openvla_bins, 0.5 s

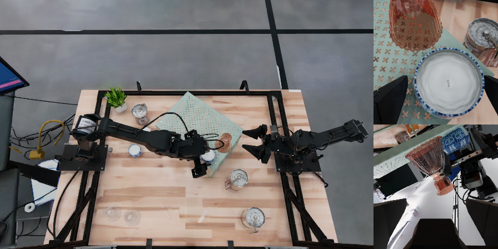R 229 58 887, -98 -19 11, -20 58 -79, 80. L 79 124 915, 67 19 71, 19 89 -42, 74. Camera 1056, 0 -43 -90

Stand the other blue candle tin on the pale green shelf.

128 128 128 128 128 128 255 62 120 121 127 117 129 254
